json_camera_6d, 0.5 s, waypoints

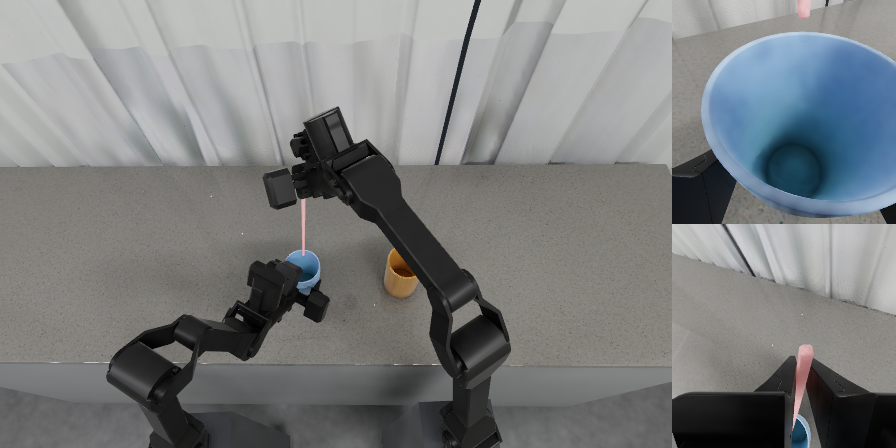R -63 -85 798, -47 -10 88, 86 -30 42, 4. L -75 118 974, 41 -37 83, 88 41 -25, 70. Camera 999, -2 -48 -88
{"right": {"position": [-0.063, -0.085, 0.798], "rotation": [-0.219, -0.950, -0.225, 0.856, -0.297, 0.422], "gripper": 0.004}, "left": {"position": [-0.075, 0.118, 0.974], "rotation": [0.248, -0.832, -0.497, 0.877, 0.410, -0.250], "gripper": 0.070}}

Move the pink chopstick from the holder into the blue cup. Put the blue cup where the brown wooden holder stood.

{"right": {"position": [-0.064, -0.046, 0.838], "rotation": [-0.219, -0.949, -0.226, 0.856, -0.298, 0.422], "gripper": 0.000}, "left": {"position": [-0.075, 0.118, 0.974], "rotation": [0.246, -0.832, -0.498, 0.877, 0.410, -0.251], "gripper": 0.063}}
